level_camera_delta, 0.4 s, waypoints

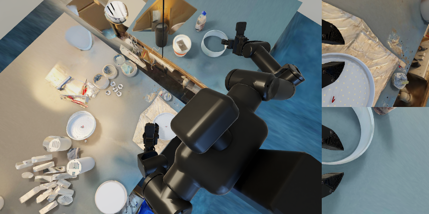R 459 1087 691, -2 77 64, 100 0 2, 42. L -54 1099 106, 3 77 64, 100 0 -5, 32. Camera 1140, 0 98 20, 100 0 0

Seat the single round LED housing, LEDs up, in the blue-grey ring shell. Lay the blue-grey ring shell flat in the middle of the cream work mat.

R500500501501500499458 L500499502500500500468
